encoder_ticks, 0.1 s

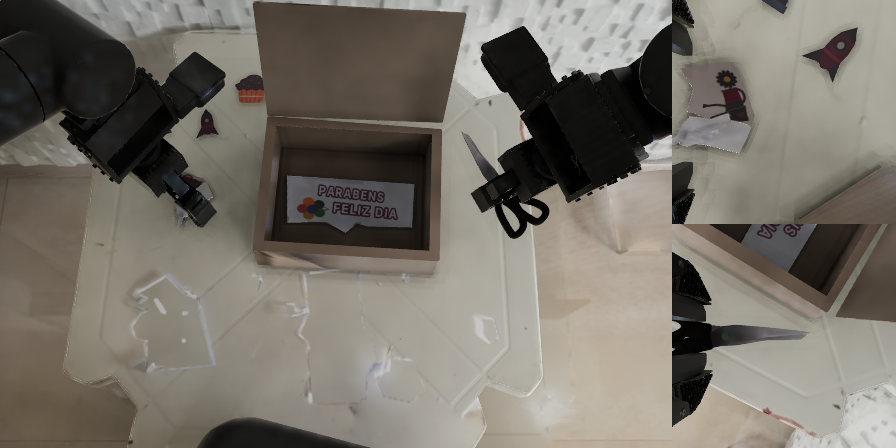R joints -92 -51 94 -96 -134 66 -47, 444 -204 91, 16 7 -98, 46 -89 1, 27. L joints -96 35 -110 -78 104 70 9, 463 228 12, 0 0 -100, -63 -78 0, 82. Camera 153 -4 843, 31 1 -95, 0 -100 -1
998,1464,3118,957,524,2796,1514,27,954,2451,794,1158,3234,2846,2150,82

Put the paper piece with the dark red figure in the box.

988,1527,3095,982,607,2868,1605,19,962,2446,789,1165,3227,2842,2144,76
